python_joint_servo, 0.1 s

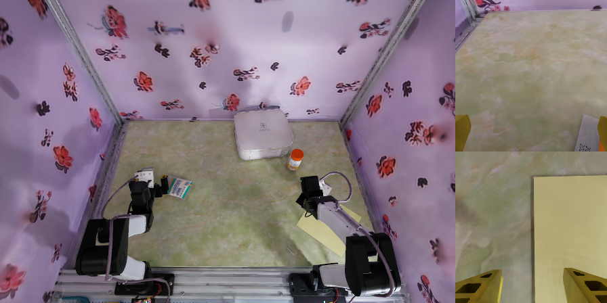R joints 6 81 38 -25 19 41, 295 -327 36, 40 -28 -87, -61 -79 -2, 45. L joints 3 89 22 44 -5 1, 387 337 75, 91 13 -40, 11 -99 -6, 93. Camera -83 17 985, 55 0 -83, 0 -100 0
right.servo_j([0.112, 1.421, 0.671, -0.428, 0.333, 0.712])
right.gripper.move(0.045)
left.servo_j([0.047, 1.549, 0.378, 0.767, -0.091, 0.019])
left.gripper.move(0.093)

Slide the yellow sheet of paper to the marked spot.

right.servo_j([0.116, 1.428, 0.690, -0.462, 0.356, 0.731])
